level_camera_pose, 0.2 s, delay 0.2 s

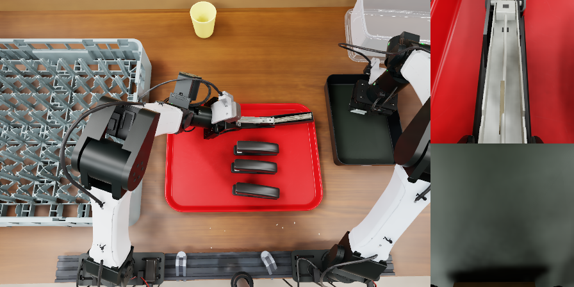R 410 762 346, -1 100 -2, 96 1 -27, 55. L 59 769 308, 87 49 3, 4 0 -100, 29. Camera 785, 0 95 31, 100 0 0
R603690336499600498596501473055 L515692327587549503504500400029

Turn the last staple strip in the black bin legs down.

R602692336498600497596501473056 L515693326588548502503499400000
